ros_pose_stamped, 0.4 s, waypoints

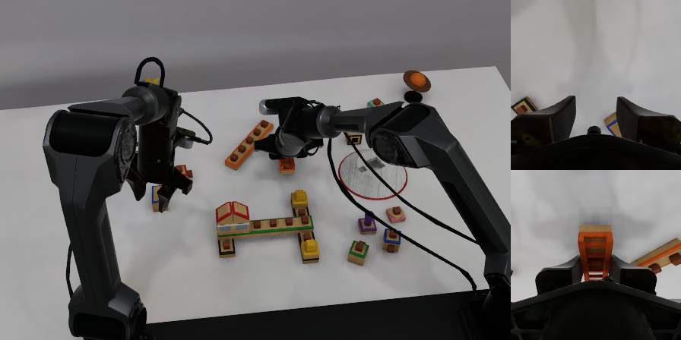R 486 -21 39, 50 2 -86, 0 100 2, 31. L 291 255 148, -3 15 -99, 53 84 12, 43. Camera -489 151 1047, 68 -7 -73, -11 -99 0
right_pose: {position: {x: 0.4859, y: -0.0209, z: 0.0391}, orientation: {x: 0.005, y: 0.966, z: 0.009, w: 0.260}}
right_gripper: {position: 0.0310}
left_pose: {position: {x: 0.2911, y: 0.2550, z: 0.1477}, orientation: {x: -0.275, y: -0.958, z: -0.070, w: 0.036}}
left_gripper: {position: 0.0431}

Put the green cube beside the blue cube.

right_pose: {position: {x: 0.4776, y: -0.0194, z: 0.0230}, orientation: {x: -0.005, y: 0.966, z: 0.002, w: 0.257}}
right_gripper: {position: 0.0000}
left_pose: {position: {x: 0.2908, y: 0.2549, z: 0.1475}, orientation: {x: -0.274, y: -0.959, z: -0.071, w: 0.036}}
left_gripper: {position: 0.0438}
